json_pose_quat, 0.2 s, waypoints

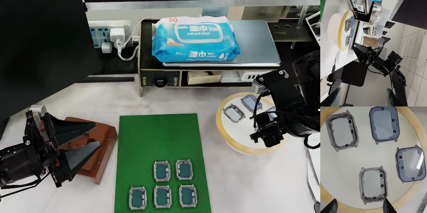R 369 -231 105, 37 12 -92, 33 -94 1, 46. L 321 128 182, 40 -91 -10, 22 -1 97, 48. Camera 72 19 604, 59 -3 -80, -5 -100 0
{"right": {"position": [0.369, -0.231, 0.105], "rotation": [0.027, -0.966, -0.165, -0.198], "gripper": 0.046}, "left": {"position": [0.321, 0.128, 0.182], "rotation": [0.669, 0.706, 0.224, 0.069], "gripper": 0.048}}

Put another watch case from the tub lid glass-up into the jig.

{"right": {"position": [0.373, -0.234, 0.103], "rotation": [0.039, -0.961, -0.184, -0.203], "gripper": 0.045}}
